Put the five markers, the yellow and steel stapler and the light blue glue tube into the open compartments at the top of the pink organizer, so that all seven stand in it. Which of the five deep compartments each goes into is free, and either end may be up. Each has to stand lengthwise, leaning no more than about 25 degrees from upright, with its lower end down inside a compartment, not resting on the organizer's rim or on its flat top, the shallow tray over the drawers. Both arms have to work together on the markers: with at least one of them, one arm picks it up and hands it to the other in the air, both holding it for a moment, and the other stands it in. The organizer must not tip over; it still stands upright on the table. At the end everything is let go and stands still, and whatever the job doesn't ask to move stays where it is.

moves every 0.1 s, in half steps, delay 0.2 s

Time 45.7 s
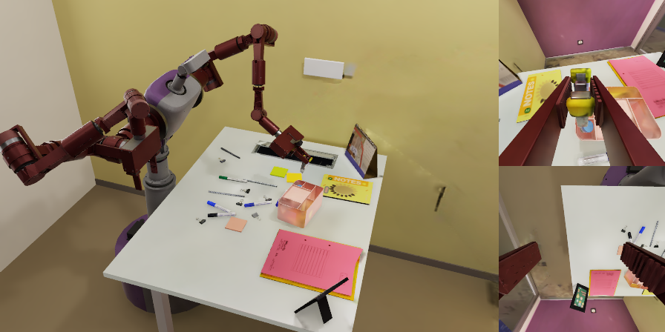C534 R412716547500600501534499594092e340675507 L563762644575547453447500415020e512651732

L515526492489498482500
L514526490489500482500
L510526491490502486500e540580503
L507528493494502489500e542582517
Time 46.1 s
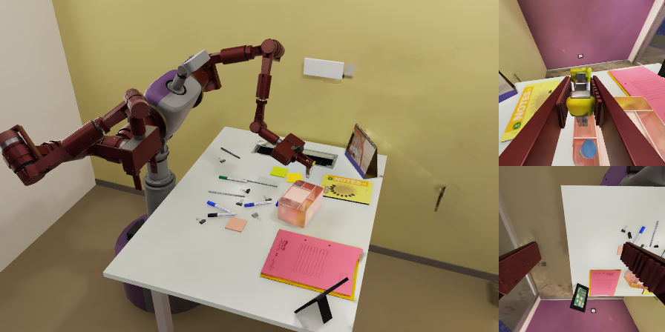C534 R412716547500600501534499594092e340675507 L567766642581532450447500415020e523667730

L506532501495498495500
L500530500
L498528498
L500530498e516542511
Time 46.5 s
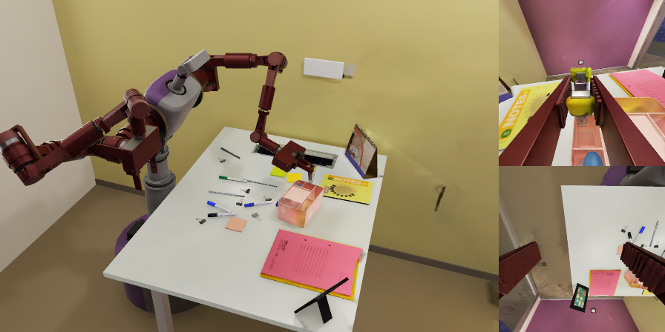C534 R412716547500600501534499594092e340675507 L569772642582524449447500415020e529680730

L500530500e518546513
L500530502
L498528500
L500530500
